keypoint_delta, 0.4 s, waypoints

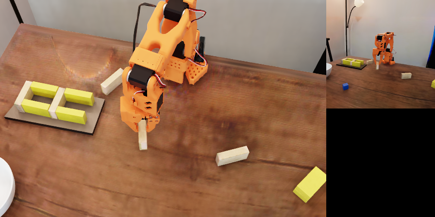R -30 635 361, -2 100 1, -100 -1 -7, 14. Camera 700, 0 84 54, 100 0 0

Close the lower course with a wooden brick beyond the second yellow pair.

R411498556488500494516500506
